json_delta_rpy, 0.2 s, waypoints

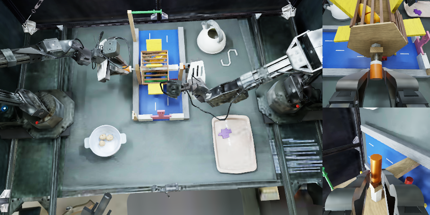R 115 -88 126, 79 26 -55, -57 1 -82, 16. L 127 145 124, -2 -74 -67, -100 2 1, 21. Camera -316 27 970, 32 -1 -95, -6 -100 -1

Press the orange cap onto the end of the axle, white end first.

{"right": {"position": {"x": -0.2, "y": 0.0, "z": 0.1}, "rotation": {"roll": 0.0, "pitch": 0.1, "yaw": 0.0}, "grip": 0.01}, "left": {"position": {"x": -1.1, "y": -2.4, "z": 1.0}, "rotation": {"roll": 0.0, "pitch": -0.1, "yaw": -0.4}, "grip": 0.15}}
